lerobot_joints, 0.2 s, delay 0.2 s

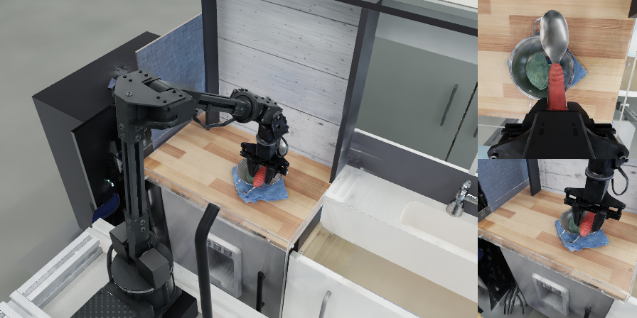R joints -9 7 25 7 56 -18, 297 -35 78, 3 8 -100, 7 -99 -8, 24. Camera -265 -367 708, 61 42 -67, 57 -82 0
{"j1.pos": -9.5, "j2.pos": 7.3, "j3.pos": 25.0, "j4.pos": 7.0, "j5.pos": 55.8, "j6.pos": -18.4, "grip.pos": 46}

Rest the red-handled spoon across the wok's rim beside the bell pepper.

{"j1.pos": -9.7, "j2.pos": 8.2, "j3.pos": 25.8, "j4.pos": 8.1, "j5.pos": 54.0, "j6.pos": -19.5, "grip.pos": 0}
